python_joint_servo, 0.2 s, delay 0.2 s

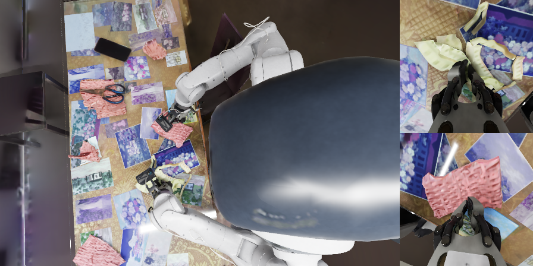R joints -99 -37 78 -117 -50 -12 53, 321 -246 26, 36 33 -88, 67 -74 0, 0. L joints 78 -87 -65 -98 80 -31 -72, 376 30 21, 26 -38 -89, -82 -57 0, 0. Camera 204 12 1002, 0 -20 -98, -100 2 0
right.servo_j([-1.730, -0.641, 1.355, -2.047, -0.866, -0.210, 0.926])
right.gripper.move(0.000)
left.servo_j([1.353, -1.524, -1.140, -1.702, 1.389, -0.533, -1.254])
left.gripper.move(0.000)

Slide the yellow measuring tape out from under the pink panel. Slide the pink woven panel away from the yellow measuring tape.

right.servo_j([-1.729, -0.640, 1.356, -2.046, -0.865, -0.208, 0.935])
left.servo_j([1.353, -1.524, -1.137, -1.702, 1.390, -0.533, -1.253])
